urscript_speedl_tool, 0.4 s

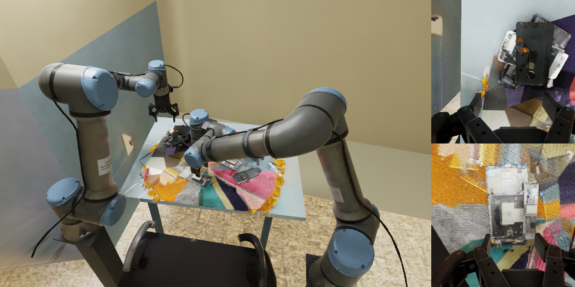R -68 913 855, 0 100 0, 49 0 87, 66. L -263 833 1129, 0 100 0, 100 0 0, 87. Camera 971, 0 66 75, 100 0 0

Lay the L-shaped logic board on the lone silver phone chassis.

speedl(in_tool([0.005, -0.006, 0.002, 0.00, 0.00, 0.00]), a=5) # right
rq_move(92) # right
speedl(in_tool([0.000, 0.000, 0.000, 0.00, 0.00, 0.00]), a=5) # left
rq_move(0) # left
